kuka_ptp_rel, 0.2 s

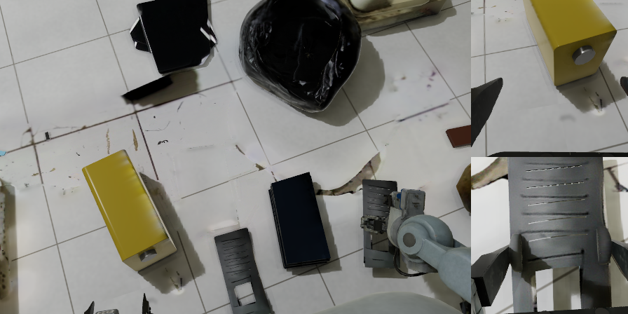R joints -85 40 12 94 81 -21 36, 299 -429 56, 35 -15 -93, -39 -92 0, 87. L joints 115 -72 -29 -122 -11 15 -3, 288 210 220, 78 -12 -61, -15 -99 0, 101. Camera 102 23 1195, 39 -12 -91, -31 -95 0

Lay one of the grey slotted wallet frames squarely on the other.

R: PTP_REL {A1 -0.68, A2 0.12, A3 -0.44, A4 4.78, A5 -0.01, A6 -0.86, A7 3.35}
R: GRIP(74.4)
